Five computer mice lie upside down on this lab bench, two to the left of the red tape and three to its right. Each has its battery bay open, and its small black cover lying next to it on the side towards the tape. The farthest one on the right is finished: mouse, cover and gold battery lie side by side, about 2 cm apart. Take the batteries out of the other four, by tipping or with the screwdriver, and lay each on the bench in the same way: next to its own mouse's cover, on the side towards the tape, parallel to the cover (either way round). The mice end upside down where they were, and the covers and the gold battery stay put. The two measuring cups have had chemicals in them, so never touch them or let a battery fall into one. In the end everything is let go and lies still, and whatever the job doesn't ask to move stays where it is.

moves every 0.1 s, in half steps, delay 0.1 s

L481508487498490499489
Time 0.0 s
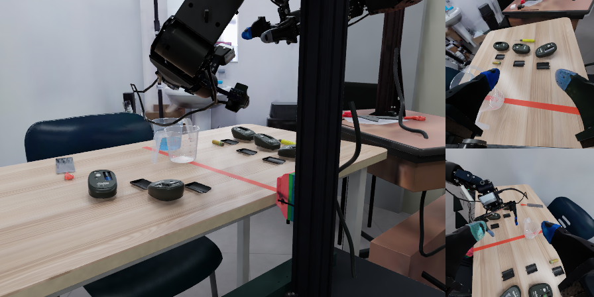C514 R513491499411530464460490591091e607461494 L503527487554534577575522437091e483497392

L461512474495482498489
L446522459490476498493
L438524453490472498500e478466451
L440526452492474499500e476462455
L443528446489478500500
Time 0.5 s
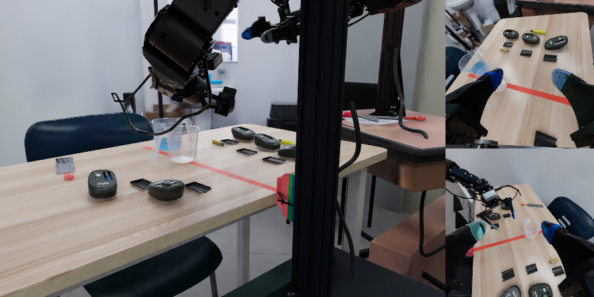C514 R513491499411530464460490591091e607461494 L492531480541537584585518451080e482494385

L440524452492476499500
L439526449491476496500
L460516467495484498500
L456518465494484499500
L449518462495480498500e491476481
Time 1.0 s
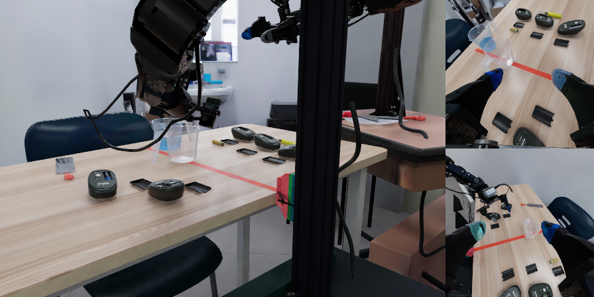C514 R513491499411530464460490591091e607461494 L481537470527542587592513464080e480489378

L434524451493476497500e490474478
L459518464494486499500
L457516468496484498500
L451516463497480497500
L434524451493476497500
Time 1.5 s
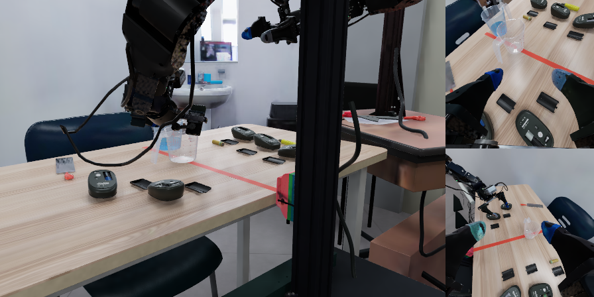C514 R513491499411530464460490591091e607461494 L470541462515544588597509479080e479485375

L457514468495484498500
L457514468496484498500
L449514462497480497500
L436522452493474497500
L457512468496484498500
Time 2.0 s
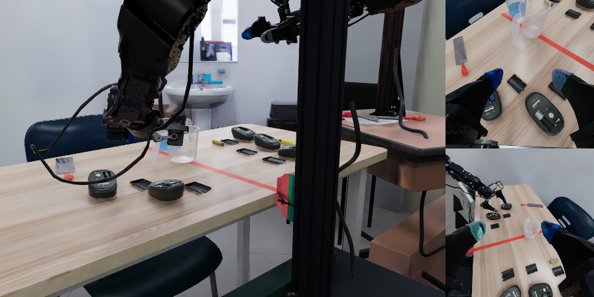C514 R513491499411530464460490591091e607461494 L458546453502548588600506495080e480484373

L459512469497484497500
L448516464497478497500
L441520456495474496500
L462512472497484497500
L471508481500486496500
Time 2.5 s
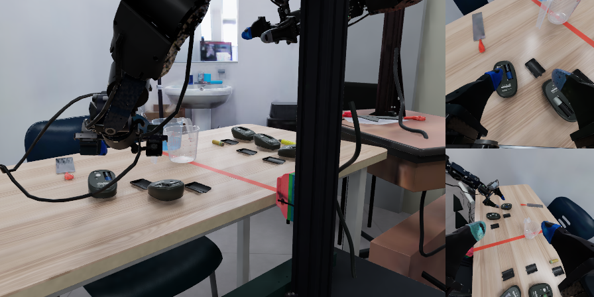C514 R513491499411530464460490591091e607461494 L445551444488553584599504512080e480484372

L469508482500486496500
L466508478499484497500
L472506483501486498500
L477502492503490499500
L481502494501492498500
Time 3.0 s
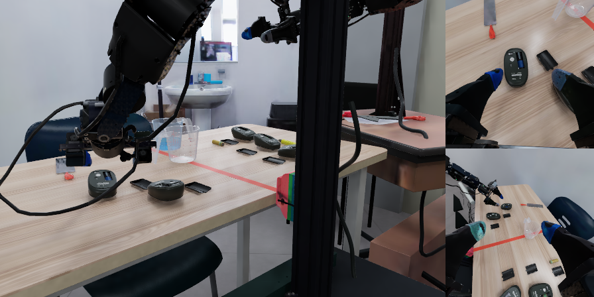C514 R513491499411530464460490591091e607461494 L440554438480555581597501523080e480485373

L484496497503492499500e491496505
L482496496503492499500
L484498493500494500500
L477496492502494501500
L483496495502494501500
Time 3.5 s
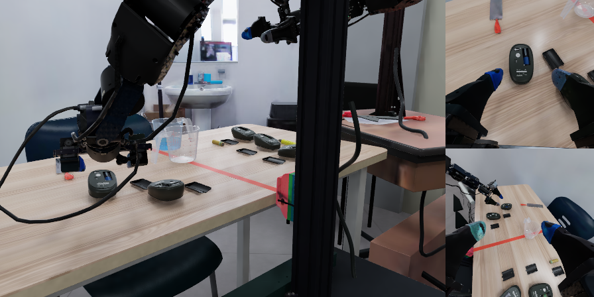C514 R513491499411530464460490591091e607461494 L437556436477555580596499529080e480485374

L487496499
L494494504
L498494505
L498494505
L498494505
L498494505
L498496504
L497496503
L497498501
hold
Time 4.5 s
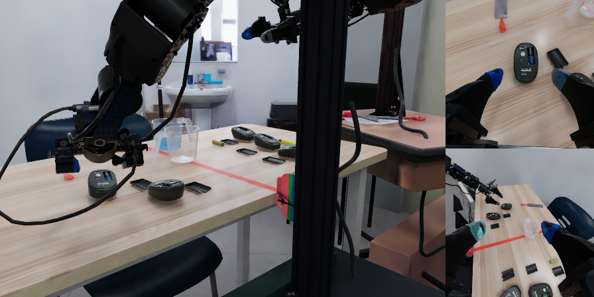C514 R513491499411530464460490591091e607461494 L435555435475555579595499531080e480485375

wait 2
L498520514502498501500
L492538527504498502500
L496550533506498501500
L499552532
L501542522
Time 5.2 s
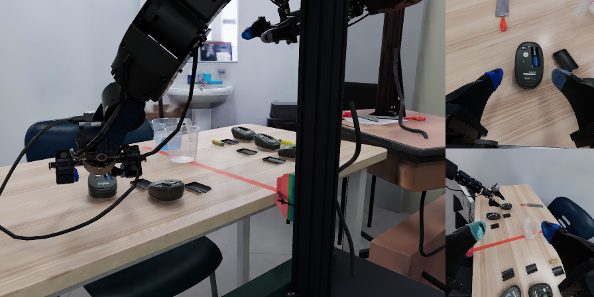C514 R513491499411530464460490591091e607461494 L433562438472553580594500533080e480491382

L501530518
L500514511502500501460
L501506507500500500460
L501500503500500500460
L500500500500502500460
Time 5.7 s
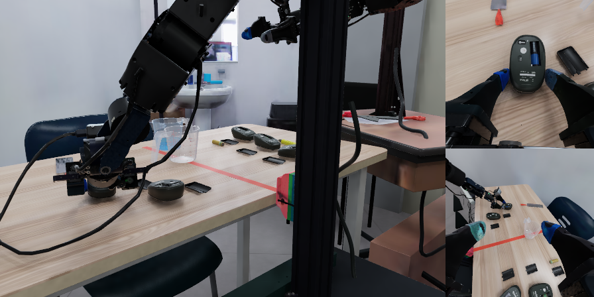C514 R513491499411530464460490591091e607461494 L433567441472552581594500533057e481495392

L501500498500502500460
L501500498500500500460
L502476501498504504490
L503452499496506509490
L507438494494510524490
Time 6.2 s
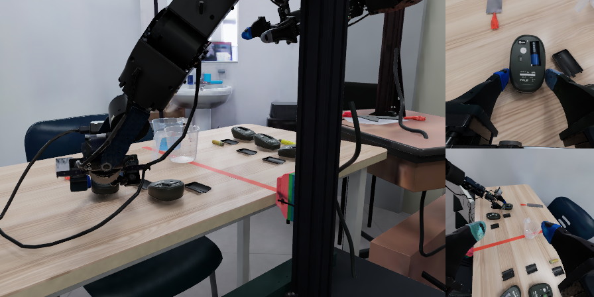C514 R513491499411530464460490591091e607461494 L434565443474552581595501530057e481494389

L518442495493514532490
L534458506492514534490
L538470512491512535490
L546480520493512536490
L549486524492512538490
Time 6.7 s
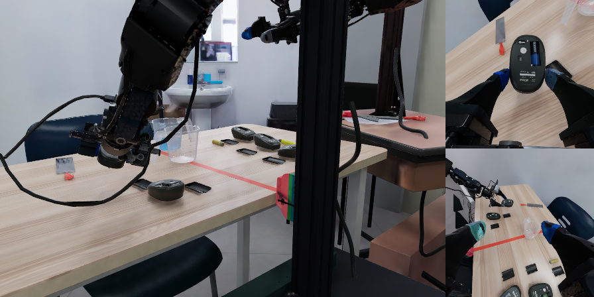C514 R513491499411530464460490591091e607461494 L438552447465546581593531522057e481488376

L552494525491510535490
L555496529491508535490
L555498533491508535490
L558498537492508534490
L553498534491506535490
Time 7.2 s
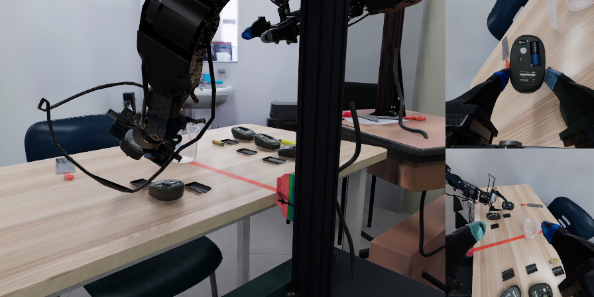C514 R513491499411530464460490591091e607461494 L448548454455539580577562512057e484489375

L550498535491506535490
L548500534489506535490
L545496537488506536490
L541494536488506536490
L537494534486506536490e535530520
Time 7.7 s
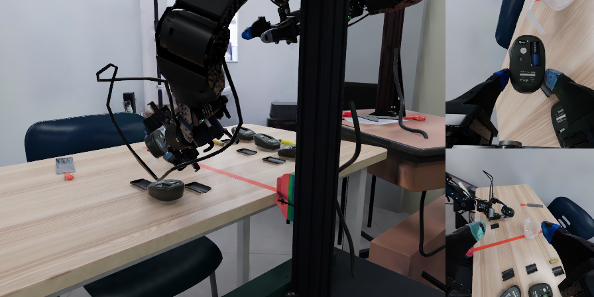C514 R513491499411530464460490591091e607461494 L459548460447534578553585500057e487495379

L532496532485506535490e540530518
L532502523483504534490
L532510516479504532490
L529508517481506533490
L525508518479508532490
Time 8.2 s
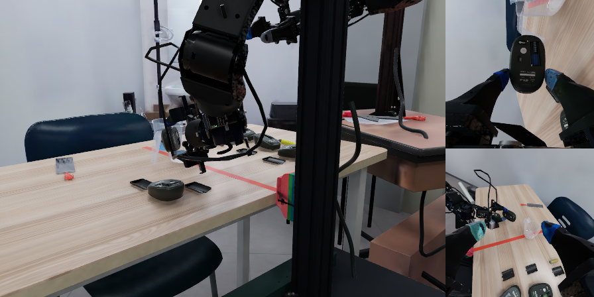C514 R513491499411530464460490591091e607461494 L466547466441527576524596484057e493500384

L521504518479508532490
L517502516479508532490
L515504515477508532490
L512504512477508532490
L509502510477508532490
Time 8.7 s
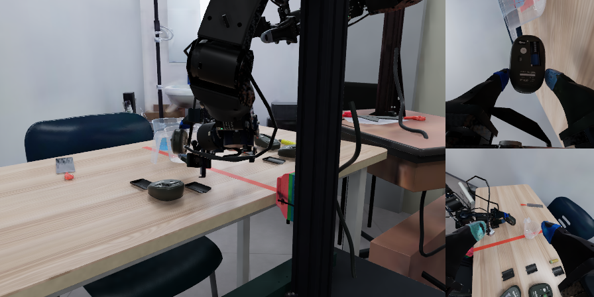C514 R513491499411530464460490591091e607461494 L470548469438526574495593464057e495503389

L507504510477510532490
L505504509477510532490
L504504506475510533490e479498523
L504502506476510531490e476496524
L499500508476512531490
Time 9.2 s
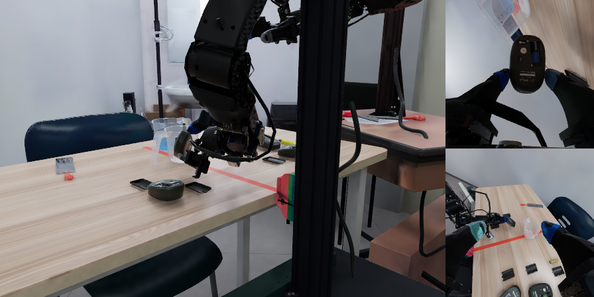C514 R513491499411530464460490591091e607461494 L473550471438526574469579446057e494503392

L491500505477510533490
L493500501477508532490
L497500501476508529490
L498498504481508522490
L498498504487506519490
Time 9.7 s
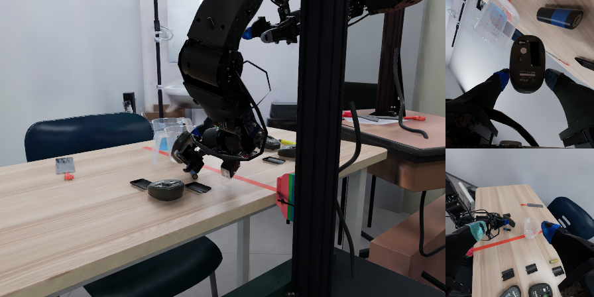C514 R513491499411530464460490591091e607461494 L473550471437526573448556435057e492503395

L497498501493504510490
Le490496507
Le490496507
L495498502
L494498499
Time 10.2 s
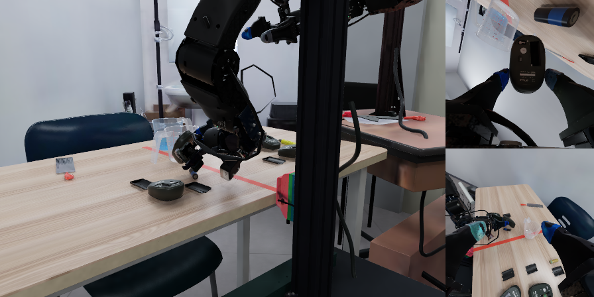C514 R513491499411530464460490591091e607461494 L473550472437525574444550435057e490502396

hold
L496502498
hold
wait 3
L500498500508498492490
L502498501513496486490
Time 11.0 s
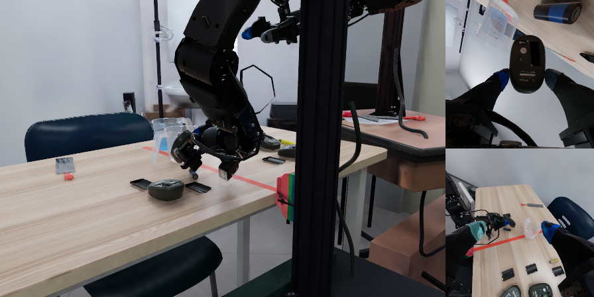C514 R513491499411530464460490591091e607461494 L473550472437525574443551435057e490502396

L501498498519492478490
L499498497524490471490
L502498496525490467490
L501500494524490469490
L499502493524490469490
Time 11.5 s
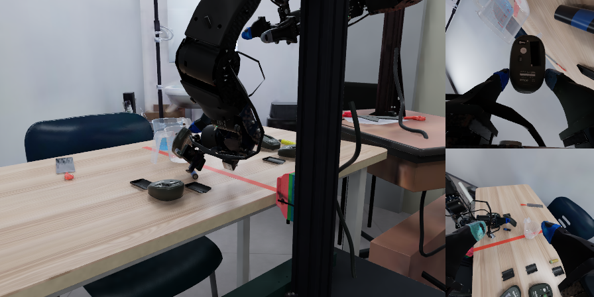C514 R513491499411530464460490591091e607461494 L472548472437523574460572444057e491502395

L499502493523490467490
L499502493523492467490
L498500490524492469490
L496502489523492468490
L494502489523492467490
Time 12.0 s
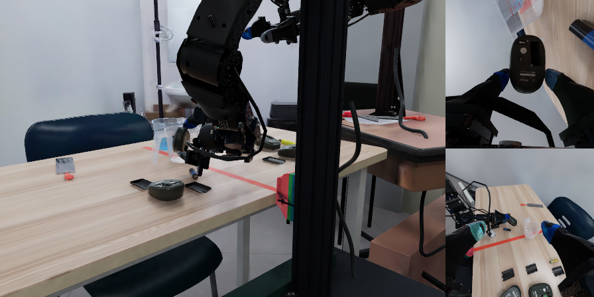C514 R513491499411530464460490591091e607461494 L471548471438523575487591461057e491502393

L490500487523492467490
L489500484521494468490e508496473
L486500483522494466490e507494470
L484502478522492466490
L480502476520494465490
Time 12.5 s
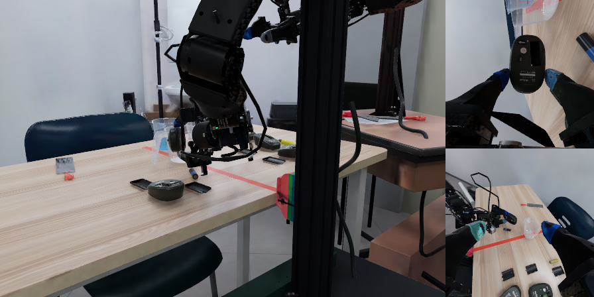C514 R513491499411530464460490591091e607461494 L468548469441526576517597481057e492501388

L477500477520496465490
L470496474518494464490
L469498471517494466490e504486462
L465496469517496466490e508486462
L468502464514494463490
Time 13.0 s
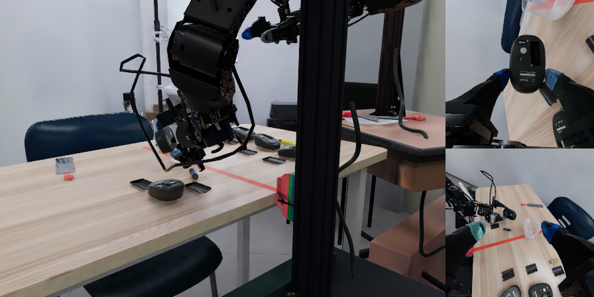C514 R513491499411530464460490591091e607461494 L461547465446530579547588499057e490497382

L465500460512494462490
L462498463514496463490
L453496462512496464490
L452498459510496463490
L449500458509494465490
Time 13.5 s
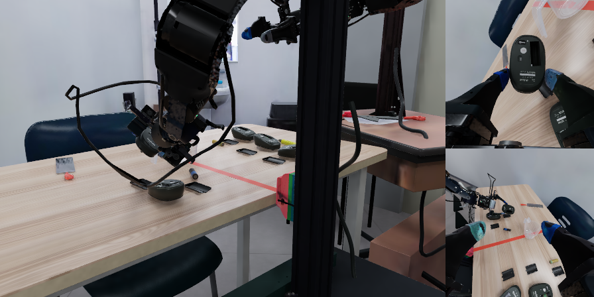C514 R513491499411530464460490591091e607461494 L453548457456538581575566510057e487492375

L449502458509492465490
L451504459507492464490
L449504458505492463490
L447508461505490463490
L445508467508488466490
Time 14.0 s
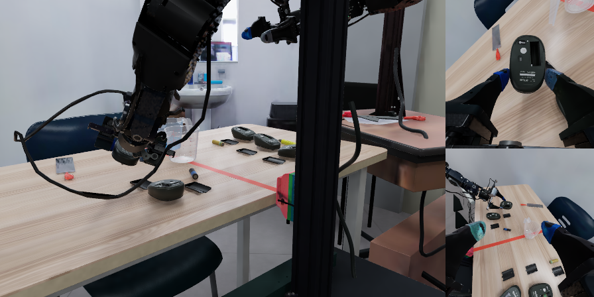C514 R513491499411530464460490591091e607461494 L443552447467548581592534517057e484488373

L449518473508486466490
L456528476508484466490
L472516494508488482490
L485520504507492490490
L495526507507494488490
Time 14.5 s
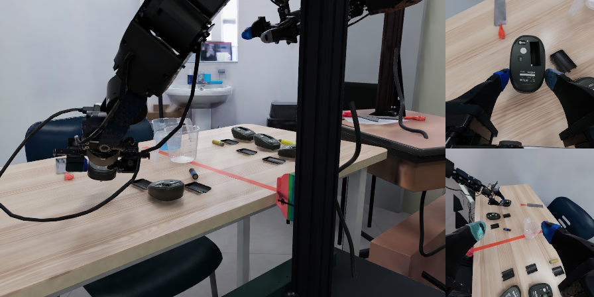C514 R513491499411530464460490591091e607461494 L434558440471553580596510528057e481490378

L497532503505494489490
L498524505506496492490
L499514508505496493490
L500512509504498495490
L503512508
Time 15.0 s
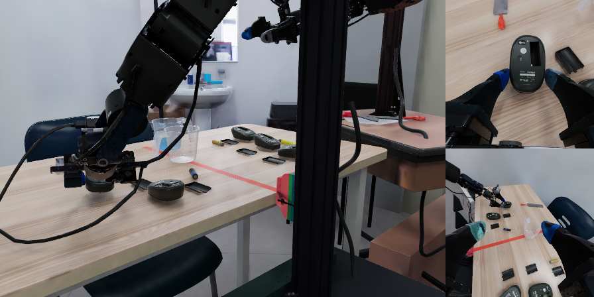C514 R513491499411530464460490591091e607461494 L433564439472553580595502532057e481494385

L501514507503498497490
L502512510
L503512508
L505508509
L503502508503500499523
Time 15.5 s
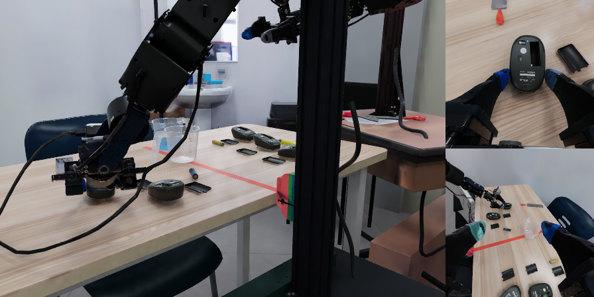C514 R513491499411530464460490591091e607461494 L433567439472552580594501533057e481495391

L504502506501500498523
L505502504501500498520
L505500504
L505500504
hold
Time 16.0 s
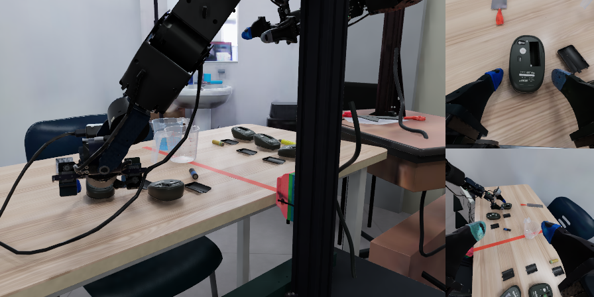C514 R513491499411530464460490591091e607461494 L433567440472552580594500533079e481496391

hold
hold
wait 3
L499482502
L499464502
L514444504496500500466
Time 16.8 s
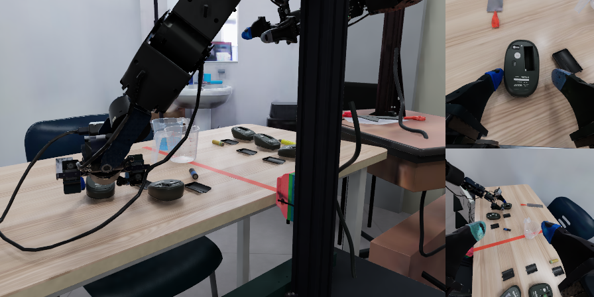C514 R513491499411530464460490591091e607461494 L434565443474551582595498532079e482495389

L531440505487502499466
L554462522486506496479
L562488527484504497500
L565504531483502495500
L565504540487504494500
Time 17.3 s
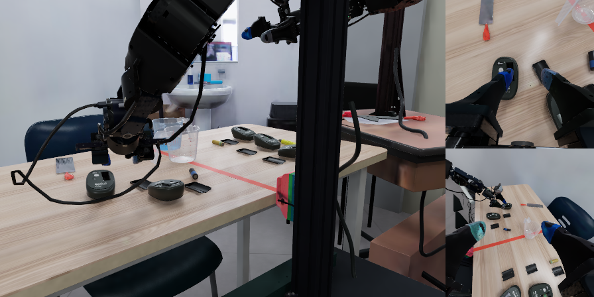C514 R513491499411530464460490591091e607461494 L443557449475560576595500531046e484490376

L565508542487504494500
L568510543487504494500
L544504530493502497500
L541504531493502497500
L545506537490502498500
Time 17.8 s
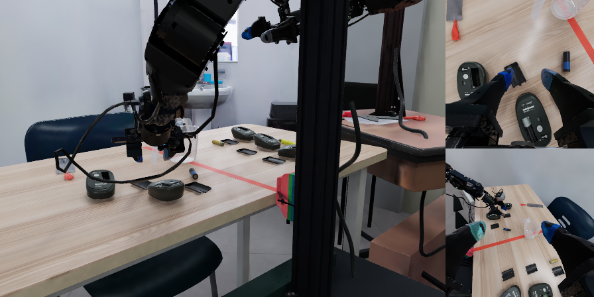C514 R513491499411530464460490591091e607461494 L457559456479569570596499529046e486493378

L564506552491506496500
L539502535495502498500
L537502534495502498500
L541510536490502498500
L554510546491504496500
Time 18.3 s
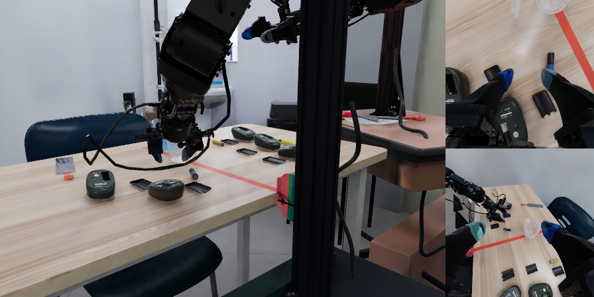C514 R513491499411530464460490591091e607461494 L468561463482576563596500527046e488497383

L537504534495502498500
L522512525496500498500
L514522517496500500500
L516524514496500500500
L512518512496500500500
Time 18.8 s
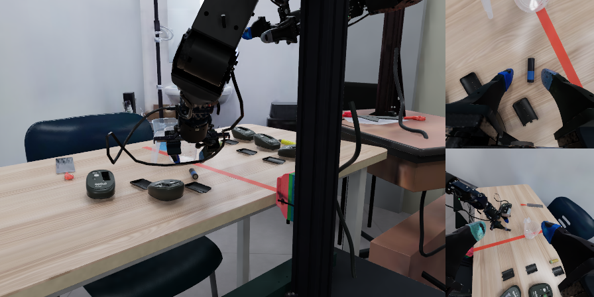C514 R513491499411530464460490591091e607461494 L476565470486579560597499525046e491501390

L509514510
L503512508
L498512504
L496514500
L497514501
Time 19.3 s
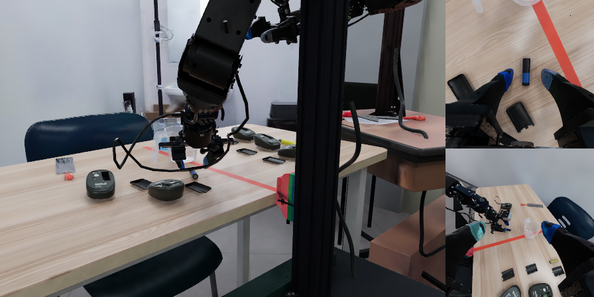C514 R513491499411530464460490591091e607461494 L478569471485580558597499526046e492502393

L499512502
L499506502
L497502503
hold
hold
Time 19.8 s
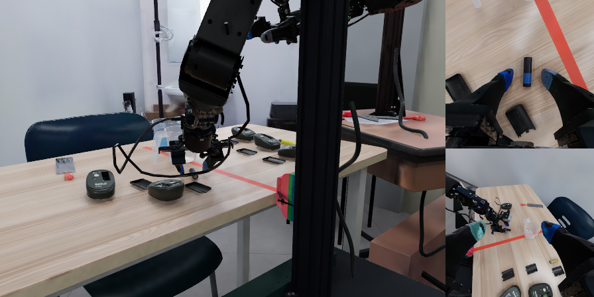C514 R513491499411530464460490591091e607461494 L478571471485580558596499526046e492503394

hold
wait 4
L500500500500500500460
L500500500500500500460
L500500500500500500468
L500500500500500500487
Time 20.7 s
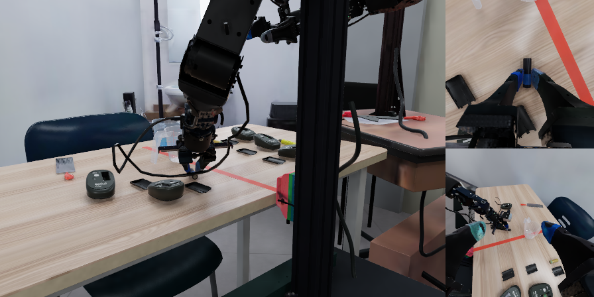C514 R513491499411530464460490591091e607461494 L478571471485580558597499526013e492503394

L500500500500500500487
L500500500500500500487
L495482498500496500490
L491464496500492500490
L472466485500478500490
L454482471498466499490
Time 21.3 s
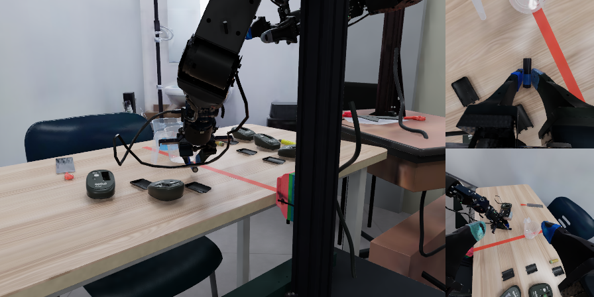C514 R513491499411530464460490591091e607461494 L477566472483579558596499529013e492502393

L450494465498462499490
L449498467498462499490
L451504467498464499490
L457506472498468499490
L474508480499478497490
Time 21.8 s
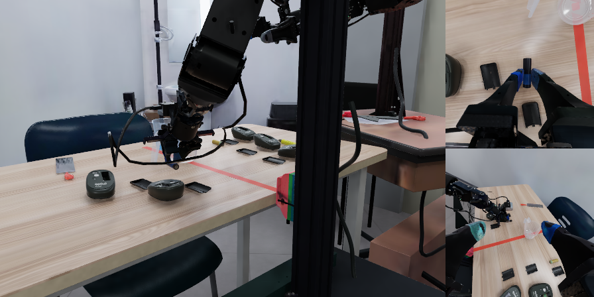C514 R513491499411530464460490591091e607461494 L464564466466580550583500556013e493502391

L484514486501482498490
L484518486500484500490
L489520486499486497490
L491514490499488497490
L494512493498492499490
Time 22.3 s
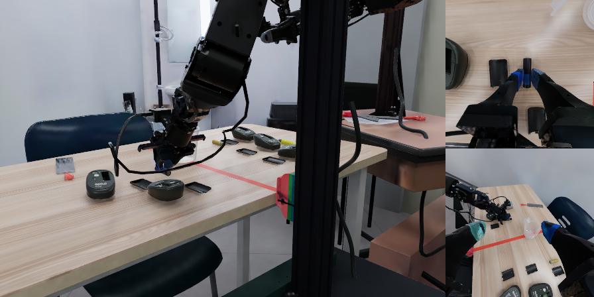C514 R513491499411530464460490591091e607461494 L460567463460580545575500566013e495503393

L497514497
L497516497
L499516497
L497508501503498499514
L497502501501498498512
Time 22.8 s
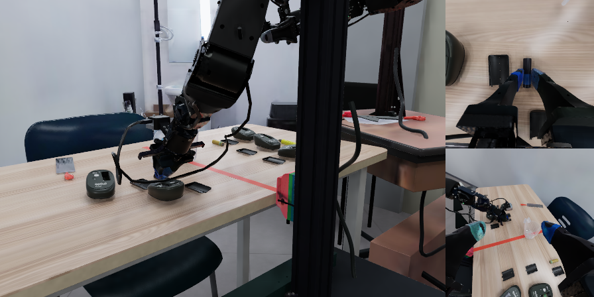C514 R513491499411530464460490591091e607461494 L460570462459580543573501568014e496504394

L499500497500498500510
hold
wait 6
L500480500500500500508
L500462500501500498508
L502446475508504508540
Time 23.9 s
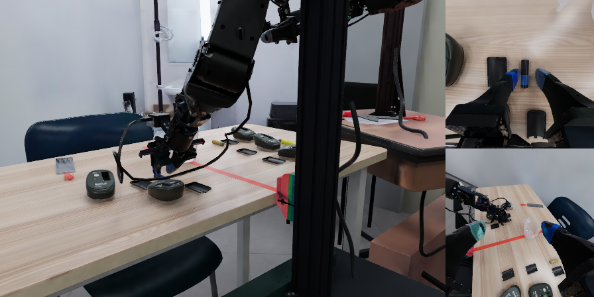C514 R513491499411530464460490591091e607461494 L460568463460580545573499568030e496503392

L506442448514506517540
L519468423515508520534
L524492410515510520515
L524508421510508513505
L524510421512508512500
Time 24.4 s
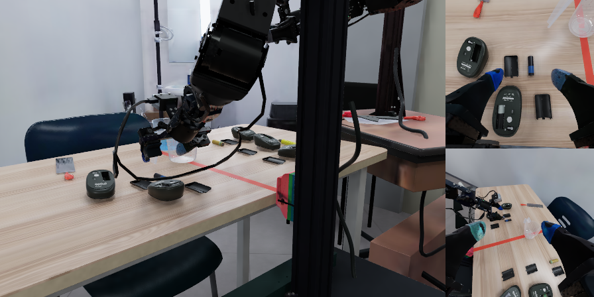C514 R513491499411530464460490591091e607461494 L462557453451565559577499564079e499498376

L523504427518508514500
L523510423512506512500
L524514432509506510500
L515508446509506510500
L514508454506506507500
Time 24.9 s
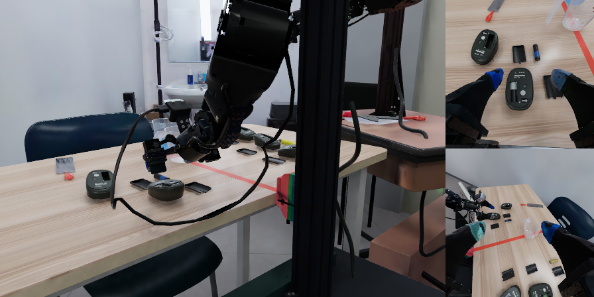C514 R513491499411530464460490591091e607461494 L466556440448548571580498560079e505492366

L510506463504504506500
L507504470504504506500
L504504482
L505504485502502501500
L505502485503504503500
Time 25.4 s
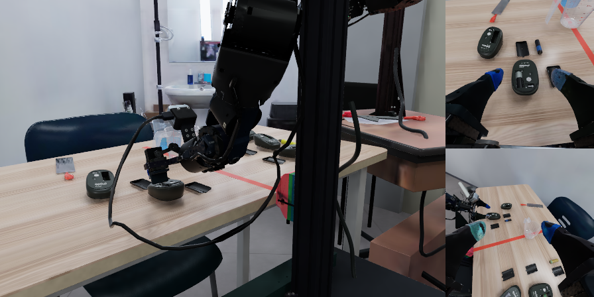C514 R513491499411530464460490591091e607461494 L468556434448541575582499558079e507490364

L505504478503504503500
L506504481505504504500
L506504481
L504504486
L503502493
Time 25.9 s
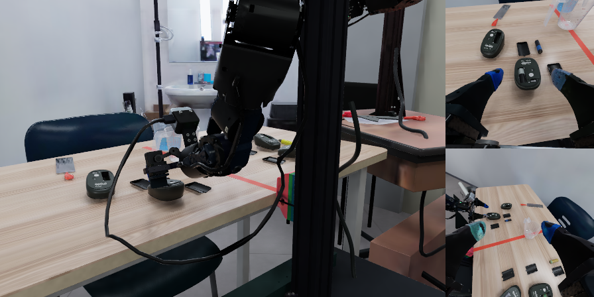C514 R513491499411530464460490591091e607461494 L469556431448536577583499556079e507490363

hold
hold
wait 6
L495516511502494501500
L493532521502490501500
L492538529502490501500
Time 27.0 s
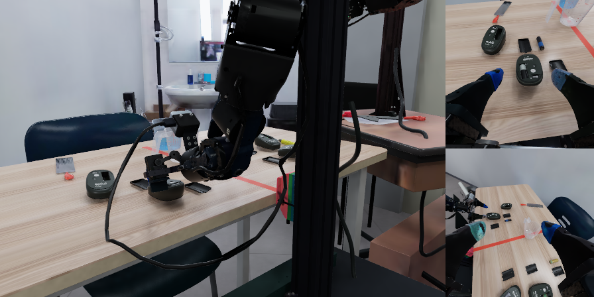C514 R513491499411530464460490591091e607461494 L468558429447538576582500557079e508491364

L493536530504494500500
L495528522
L497522516
L501510513502498501460
L501504512500498500460
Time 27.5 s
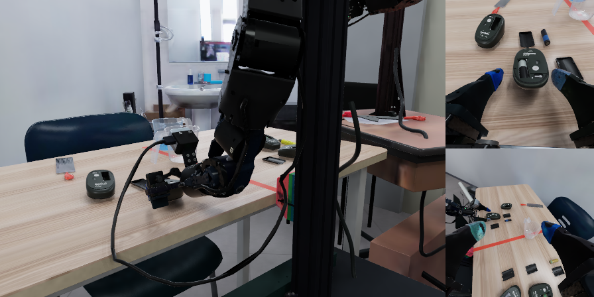C514 R513491499411530464460490591091e607461494 L467566432444537574579500561073e509497371

L504498511503500499460
L501498507502500501460
L501500507500500500460
L501500507500500500460
L500482509497504507490
